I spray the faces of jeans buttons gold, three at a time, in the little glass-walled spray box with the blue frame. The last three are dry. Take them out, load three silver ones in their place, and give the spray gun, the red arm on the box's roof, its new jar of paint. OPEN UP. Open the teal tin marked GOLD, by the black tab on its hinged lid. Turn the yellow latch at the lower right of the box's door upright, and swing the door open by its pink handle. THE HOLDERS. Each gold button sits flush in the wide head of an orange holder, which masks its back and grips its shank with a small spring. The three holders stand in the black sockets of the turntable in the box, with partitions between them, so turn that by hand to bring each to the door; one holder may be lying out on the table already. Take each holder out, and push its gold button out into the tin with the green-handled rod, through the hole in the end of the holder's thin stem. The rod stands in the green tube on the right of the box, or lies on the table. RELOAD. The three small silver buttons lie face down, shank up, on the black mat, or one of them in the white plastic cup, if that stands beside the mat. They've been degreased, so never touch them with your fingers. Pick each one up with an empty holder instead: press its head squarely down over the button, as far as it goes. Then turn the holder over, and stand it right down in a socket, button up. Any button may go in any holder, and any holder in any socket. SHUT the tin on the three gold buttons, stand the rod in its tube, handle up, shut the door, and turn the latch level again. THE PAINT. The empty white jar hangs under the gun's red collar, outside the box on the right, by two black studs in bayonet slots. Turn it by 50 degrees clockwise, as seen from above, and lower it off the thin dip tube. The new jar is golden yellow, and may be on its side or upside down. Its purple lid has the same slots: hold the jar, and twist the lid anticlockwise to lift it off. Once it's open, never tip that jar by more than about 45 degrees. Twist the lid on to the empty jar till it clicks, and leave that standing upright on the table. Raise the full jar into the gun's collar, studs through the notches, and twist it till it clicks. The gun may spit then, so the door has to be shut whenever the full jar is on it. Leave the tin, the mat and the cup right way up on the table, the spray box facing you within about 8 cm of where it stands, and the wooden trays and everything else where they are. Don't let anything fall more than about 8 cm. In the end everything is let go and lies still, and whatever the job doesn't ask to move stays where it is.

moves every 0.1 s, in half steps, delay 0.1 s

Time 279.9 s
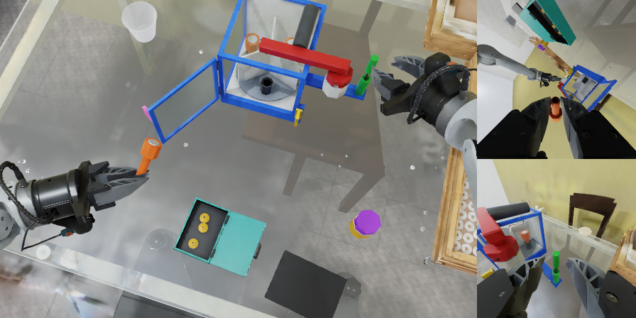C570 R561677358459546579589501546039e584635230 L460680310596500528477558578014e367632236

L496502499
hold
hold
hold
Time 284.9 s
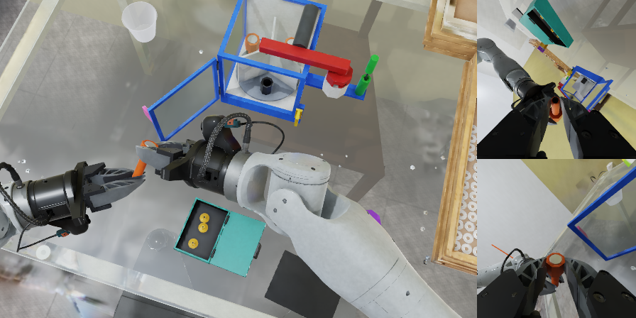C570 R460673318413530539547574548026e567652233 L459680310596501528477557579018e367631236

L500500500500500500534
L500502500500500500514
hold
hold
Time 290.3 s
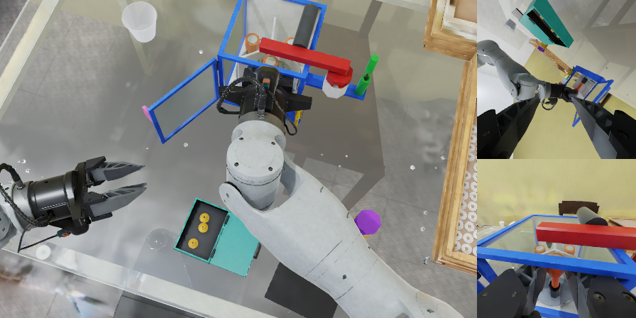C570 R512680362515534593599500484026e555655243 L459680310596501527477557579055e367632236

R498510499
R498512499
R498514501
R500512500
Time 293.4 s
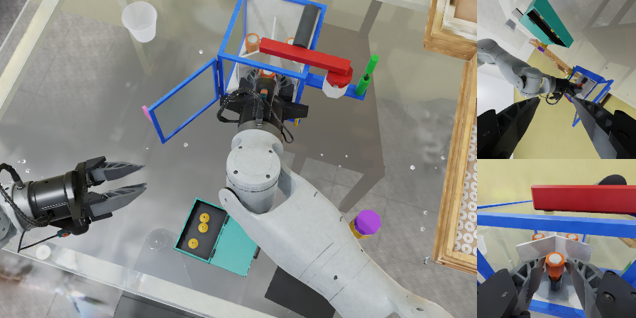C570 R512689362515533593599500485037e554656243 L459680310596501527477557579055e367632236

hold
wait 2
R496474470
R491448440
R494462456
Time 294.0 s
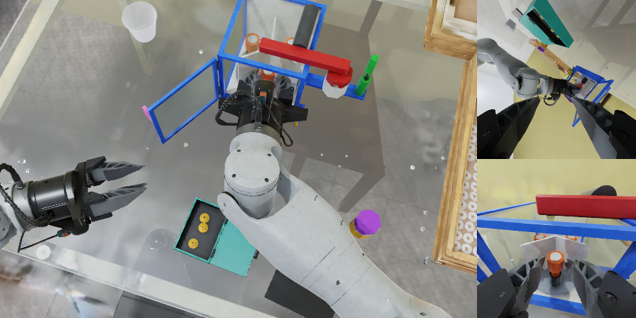C570 R511685358515534593599500484038e555656241 L459680310596501527477557579055e367632236

R498490486
R506502498
R504502501
R504502501
R504502499
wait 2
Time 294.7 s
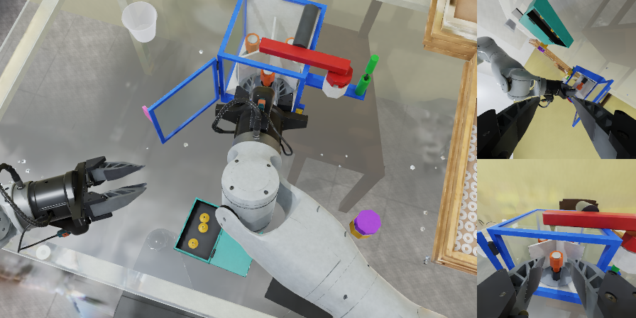C570 R510682355514534593599500485038e557656239 L459680310596501527477557579055e367631236

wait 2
L476502503e493488506
L425504513498500501500e483468519
L384504522e477452529
L400502522e482460526
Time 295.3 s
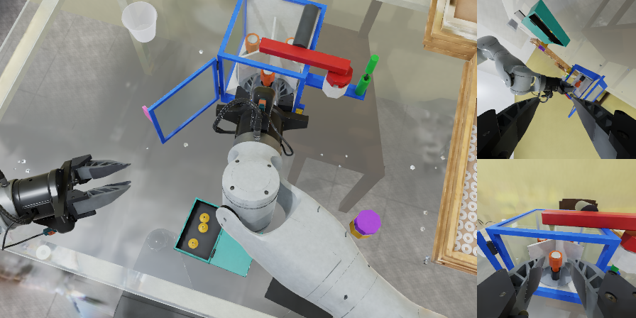C570 R511682355514534593599500485038e557656238 L450680311596500527478558579055e365628238

L451502512e493482512
L488502503
hold
hold
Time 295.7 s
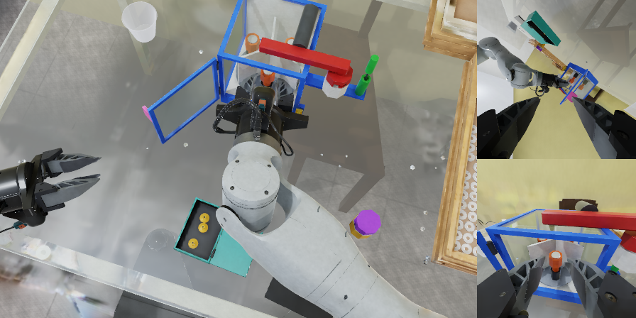C570 R511682355514534593599500485038e558656238 L441680313596501528477558578055e363624241

hold
R501502473498486499500
R499502446495470497500
R503506431495464495500
R501506431495466495500
R501506431495466495500
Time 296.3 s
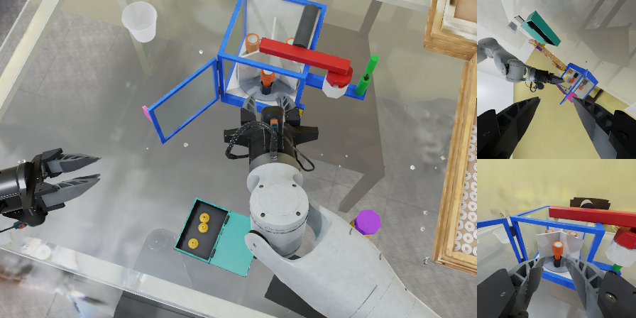C570 R510683345496536593600498505038e569651230 L441680313596501528477558578055e363624241

R501504429495466495500
R505506430495466495500
R503506431495466497500
R506510432495466495500
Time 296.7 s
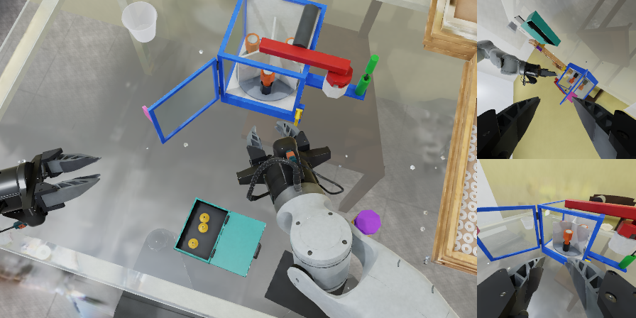C570 R510684330474541588595497530038e582641220 L441680313596501528477558578055e363624241

R504510434495466495500
R504514434495468495500
R505516436495468497500
R503520437495468497500
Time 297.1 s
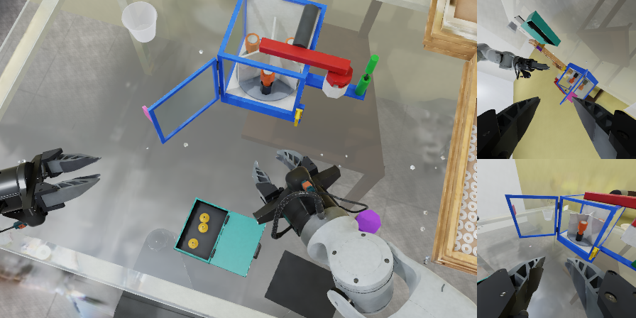C570 R510687316454545577585496553038e590631212 L441680313596501528477558578055e363624241

R507522438496468495500
R505528438495470495500
R508530440495470495500
R506530440495470497500
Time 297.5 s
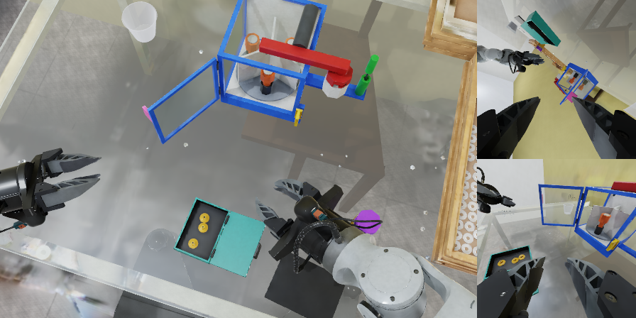C570 R510691303439548562570497571038e593623207 L441680313596501528477558578055e363624241

R508530440495470497500
R505518465497482497500
R505516472499486496500
R500518463498480499500
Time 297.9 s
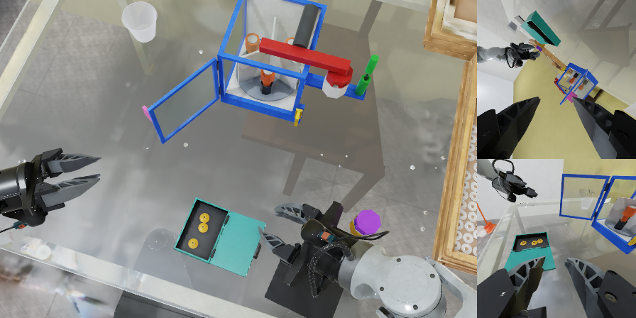C570 R510696293430551550557498582038e594620205 L441680313596501528477558578055e363624241

R504520462496480499500
R505512482499490498500
R502508485499492498500
R501510481498490499500
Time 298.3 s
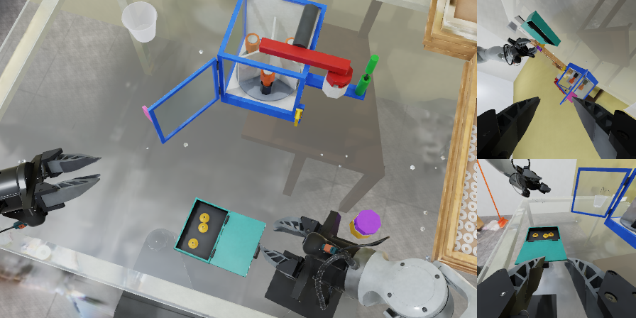C570 R510699287425553541547499588038e594620205 L441680313596501528477558578055e363624241

R503510481498490499500
R502508485500492500500
R501506487500494500500
R501506489499494498500
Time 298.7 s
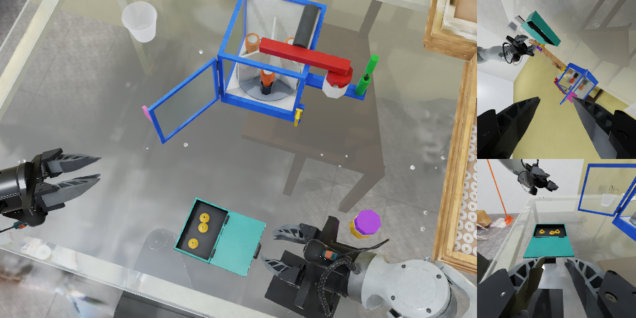C570 R511700283423553536542499591038e594620205 L441680313596501528477558578055e363624241

R501506487499494498500
R501506489500494500500
R501506489500494500500
R500504494
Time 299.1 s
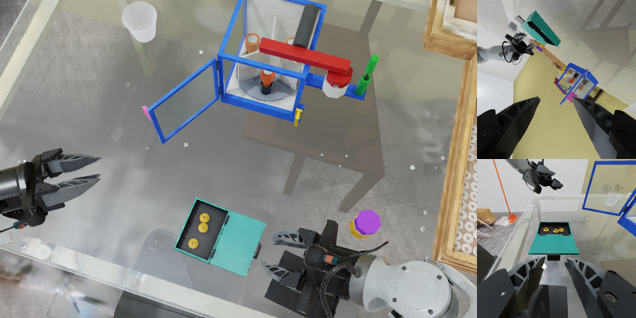C570 R511701281422554533538499592038e594620205 L441680313596501528477558578055e363624241

hold
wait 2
R488512503
R479524506
R471528508
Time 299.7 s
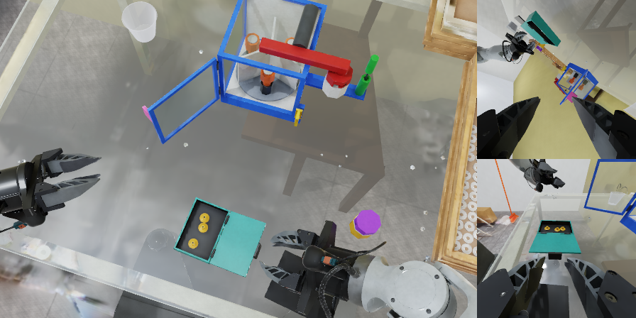C570 R510703281422554532537499593038e594621206 L441680313596501528477558578055e363624241

R469526509
R481516505498500501495
R492506502498500501495
R500502500498500501495
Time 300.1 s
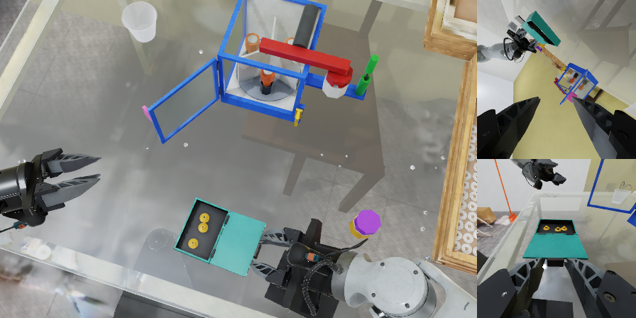C570 R505706283422554532537499593036e592626209 L441680313596501528477558578055e363624241

R498500499500500500495
R498502501500500500495
R498500501500500500495
R500500500500500500495
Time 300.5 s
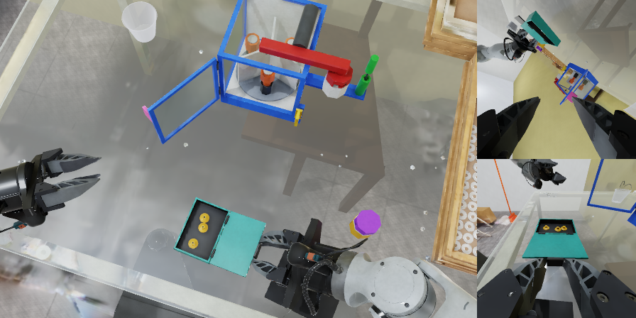C570 R505707283422554532537500593029e592626209 L441680313596501528477558578055e363624241

R500500500500500500495
R500500500500500500495
R500500500500500500495
R500500500500500500495
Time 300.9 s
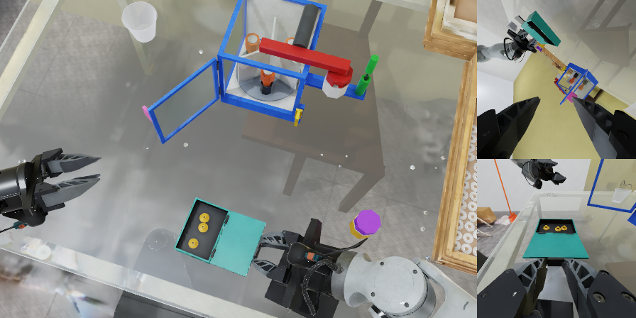C570 R505707283422554532537500593026e592626209 L441680313596501528477558578055e363624241

R500500500500500500509
R500480500495500489500
R502458499492500479500
R493440506494500477500
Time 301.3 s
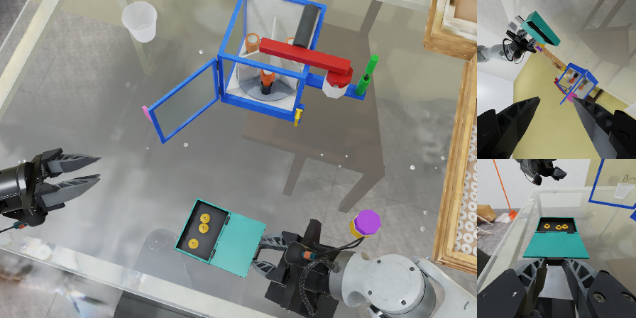C570 R505705282425560530538501593026e592625209 L441680313596501528477558578055e363624241

R486440510494500477500
R473444516496498478500
R466448520496498478500
R457454523494498479500
